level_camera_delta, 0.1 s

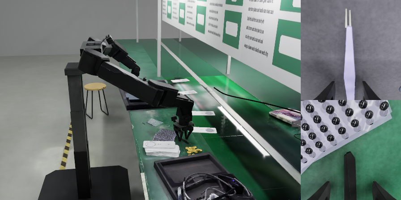R 186 794 1538, 0 100 -1, 85 1 53, 46. L -154 779 2433, -22 97 -5, 21 0 -98, 29. Camera 806, 0 34 94, 100 0 0

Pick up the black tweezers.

R498504500499500500501 L499501500500500500501
